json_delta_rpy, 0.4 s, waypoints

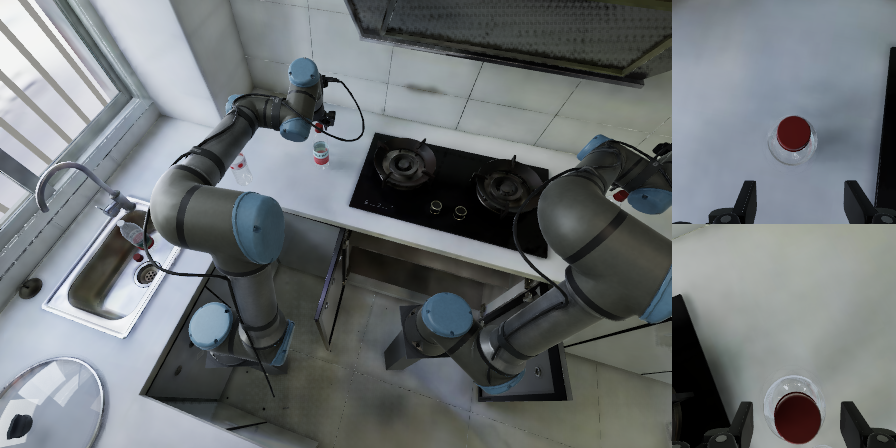R 341 -922 227, 26 -26 -93, -71 -71 0, 60. L 642 22 269, 37 -6 -93, -15 -99 0, 61. Camera -192 -27 1075, 49 0 -87, -4 -100 -2

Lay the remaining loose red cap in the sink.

{"right": {"position": {"x": 10.3, "y": 83.8, "z": 51.6}, "rotation": {"roll": 0.0, "pitch": 0.0, "yaw": 5.3}}, "left": {"position": {"x": 46.6, "y": -4.7, "z": -40.2}}}
